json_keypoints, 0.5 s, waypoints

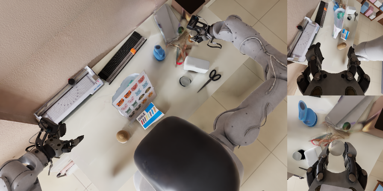R 407 -578 117, 55 18 -82, 32 -95 0, 43. L 409 192 341, 7 -79 -61, -91 -30 29, 79. Camera 187 18 1236, 15 -14 -98, -70 -72 0
{"right": {"points": [340.8, -600.3, 215.2, 396.6, -548.5, 117.3, 416.8, -608.2, 117.4]}, "left": {"points": [401.1, 286.9, 413.5, 364.2, 177.0, 354.9, 454.5, 206.9, 326.2]}}

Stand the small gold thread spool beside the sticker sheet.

{"right": {"points": [287.3, -436.7, 229.1, 324.9, -374.6, 131.9, 349.6, -399.4, 131.9]}, "left": {"points": [401.0, 286.8, 413.6, 364.3, 176.9, 354.9, 454.6, 207.0, 326.2]}}
